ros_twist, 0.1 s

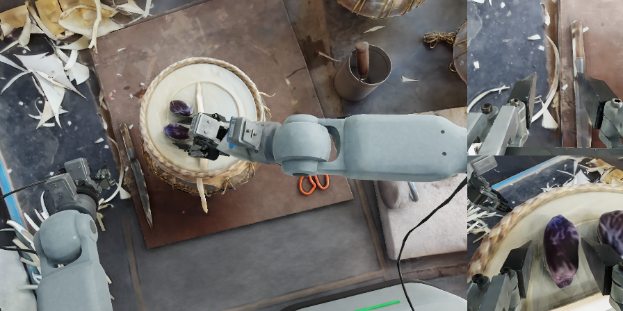R 528 330 351, 39 71 -59, 89 -46 4, 47. L 529 573 192, 56 4 -83, 6 -100 0, 39. Camera 339 254 1081, 15 -4 -99, -24 -97 0

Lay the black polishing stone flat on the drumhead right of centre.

right_twist: {linear: {x: -0.019, y: -0.024, z: 0.085}, angular: {x: 0.00, y: 0.00, z: 0.00}}
right_gripper: {position: 0.048}
left_twist: {linear: {x: 0.000, y: 0.000, z: 0.000}, angular: {x: 0.00, y: 0.00, z: 0.00}}
left_gripper: {position: 0.038}
